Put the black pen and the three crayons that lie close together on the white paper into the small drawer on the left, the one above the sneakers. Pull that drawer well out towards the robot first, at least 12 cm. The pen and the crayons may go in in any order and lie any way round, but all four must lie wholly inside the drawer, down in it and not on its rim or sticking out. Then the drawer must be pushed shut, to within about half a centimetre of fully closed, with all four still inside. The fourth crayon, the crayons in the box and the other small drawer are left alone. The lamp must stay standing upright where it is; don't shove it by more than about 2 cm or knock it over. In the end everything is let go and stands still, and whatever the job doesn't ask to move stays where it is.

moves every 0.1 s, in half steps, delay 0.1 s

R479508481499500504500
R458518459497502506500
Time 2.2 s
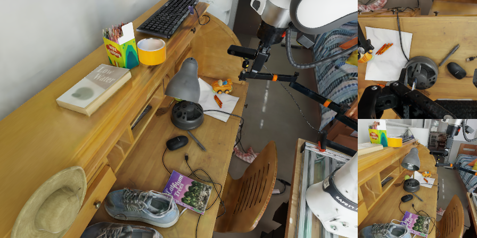C548 R564596395494599514461511409088e651509302

R437526442495502511500
R442522445495502511500
R440524444496502513500
R437524442496504513500
R430526435496504515500
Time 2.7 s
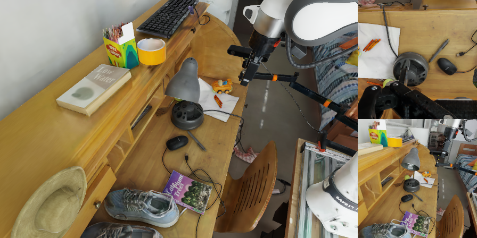C548 R555600387489599512460507409088e650509302

R442522447496502513500
R442522445496502513500
R438524444496504513500
R430526435494504513500
R442522445495502511500
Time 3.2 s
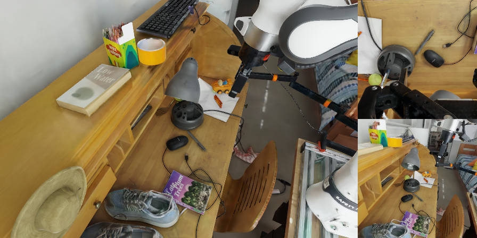C548 R544605377483598510459502409088e649509303

R442524445495502511500
R438524444496502513500
R431528437494504515500
R442522447495502511500
R442524445495502511500
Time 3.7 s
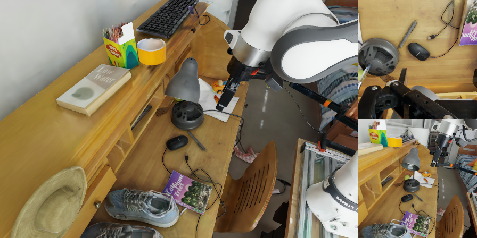C548 R533609366477597508459498409088e646508305

R438524444496502513500
R430528435494504515500
R444524445495504511500
R444524445495502511500
R440524444495502511500
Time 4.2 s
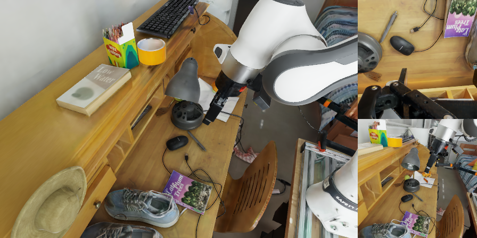C548 R523613357471595507459494409088e641506308

R431526437494502513500
R444524447495502511500
R442526445495502511466
R438526446495502511466
R431528437494502513470
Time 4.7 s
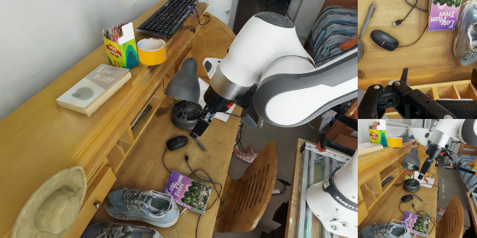C548 R513617347465593505459489409075e634505310

R442522447495502511481
R438524448495502511491
R432522447495502511500
R423524440494502513500
R432518449495502509500
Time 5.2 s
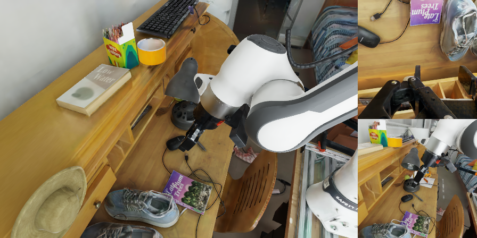C548 R504622337458591503460485410055e625505312

R430522447495502509500
R426522446495502511500
R419524439496502513500
R430520449495502511500
R428524449495502511500
